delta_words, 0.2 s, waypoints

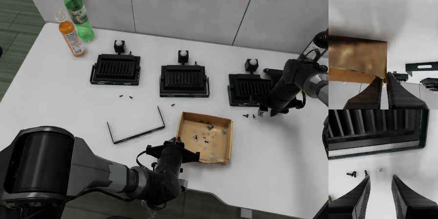R 333 664 331, 1 100 0, 99 -1 -17, 32. L 36 655 225, 18 68 71, -98 8 17, 6. Camera 705, 0 89 45, 100 0 0

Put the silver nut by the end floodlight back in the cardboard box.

R right 1 down 26 away 4 ccw 1 close 14 L left 1 tipaway 0 close 4
